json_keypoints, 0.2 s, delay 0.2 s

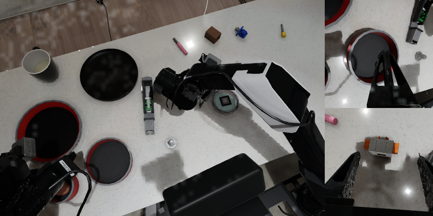R 429 -197 56, 43 -57 -70, -85 -51 -12, 70. L 334 226 162, 52 -41 -75, -4 -89 46, 0. Camera 186 51 718, 29 -13 -95, -41 -91 0
{"right": {"points": [376.8, -127.9, 139.2, 467.1, -173.8, 60.9, 390.5, -219.3, 50.6]}, "left": {"points": [271.3, 275.5, 252.4, 333.3, 217.4, 167.0, 334.0, 235.2, 157.8]}}

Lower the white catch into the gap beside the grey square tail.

{"right": {"points": [380.4, -132.4, 136.5, 470.6, -177.9, 57.5, 393.6, -223.3, 47.1]}, "left": {"points": [271.3, 275.4, 252.4, 333.1, 217.3, 166.9, 333.8, 235.0, 157.7]}}
